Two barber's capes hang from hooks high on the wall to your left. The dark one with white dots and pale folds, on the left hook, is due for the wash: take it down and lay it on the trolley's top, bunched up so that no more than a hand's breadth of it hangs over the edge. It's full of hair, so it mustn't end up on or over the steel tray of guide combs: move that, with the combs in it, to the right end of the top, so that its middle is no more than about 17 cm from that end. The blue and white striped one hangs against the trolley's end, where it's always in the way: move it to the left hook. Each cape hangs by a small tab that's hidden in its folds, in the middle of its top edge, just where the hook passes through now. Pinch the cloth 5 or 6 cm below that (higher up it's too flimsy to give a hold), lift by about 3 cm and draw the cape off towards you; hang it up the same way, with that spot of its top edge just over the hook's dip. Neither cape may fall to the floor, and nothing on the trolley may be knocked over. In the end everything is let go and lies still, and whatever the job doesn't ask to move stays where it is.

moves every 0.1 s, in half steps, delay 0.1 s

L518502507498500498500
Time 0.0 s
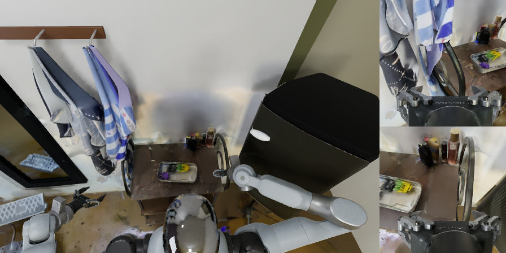C549 R551750389486584552597502522102e639671306 L388746356532559574592497462102e393713216

L533502514496498498500
L569504525494498496488e484474507
L592504534492498493488e473454510
L618512538488498493481
L629512543489496491487
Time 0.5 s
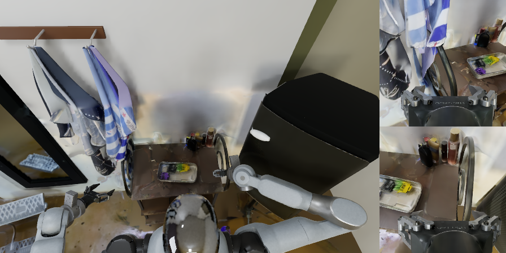C549 R551750389486584552597502522102e639671306 L404746364532561573594490467088e387707222

L637512543487498491482e427420571
L635512543486500493487e417448601
L631516547488506497481
L629518551488512499487
L622528560486524505483
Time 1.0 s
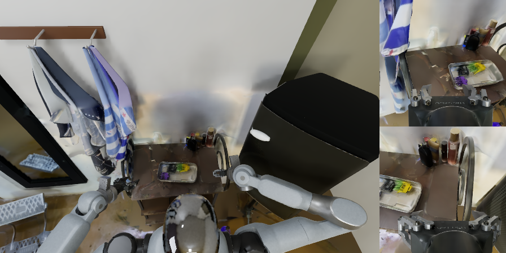C549 R551750389486584552597502522102e639671306 L436750377535567565593481469060e369696248

L614534568485532509489
L591542572493536510491
L545526543500520504500
L503512514
L496502502
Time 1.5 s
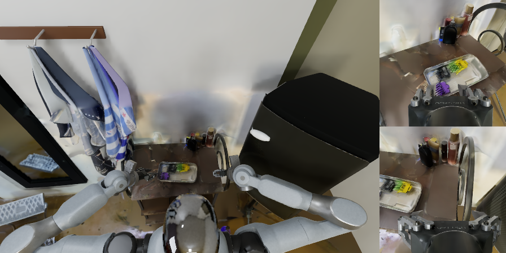C549 R551750389486584552597502522102e639671306 L455756389544572553585484451048e360695284

hold
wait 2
L509510511496504500493
L518518523494508502493
L537532547492518503495
L548544563489524507500
